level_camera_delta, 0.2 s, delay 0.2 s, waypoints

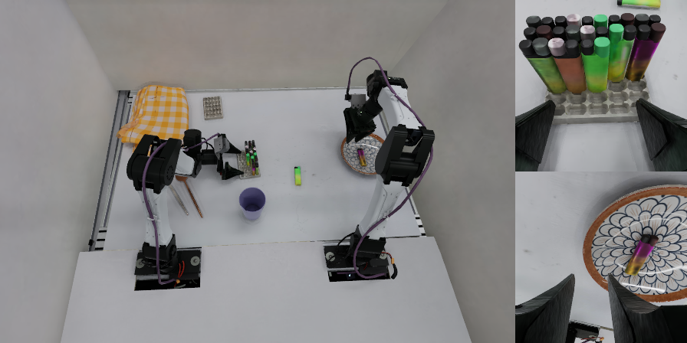R 360 811 568, -20 97 10, 96 17 23, 33. L -55 890 513, 98 17 14, 14 0 -99, 90. Camera 917, 1 88 47, 100 -2 0

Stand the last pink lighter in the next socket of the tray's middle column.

R543510518493516489502 L499509498497498503499
